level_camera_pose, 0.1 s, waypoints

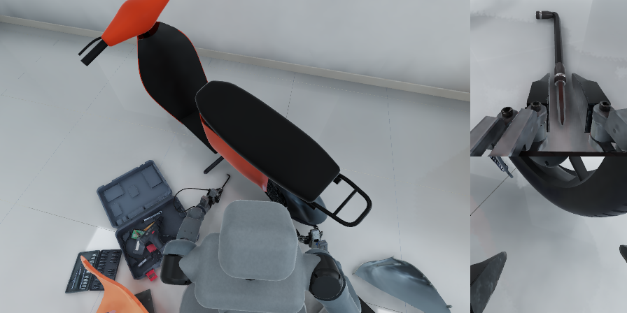R 404 1419 376, -14 59 80, 98 -1 18, 101. L -92 1503 650, 45 48 76, 86 -1 -51, 20. Camera 1515, 0 86 52, 100 0 0
R601855344486559580598499518101 L477876413545548576586499449020

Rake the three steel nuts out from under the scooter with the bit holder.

L475877409545548575586500449021
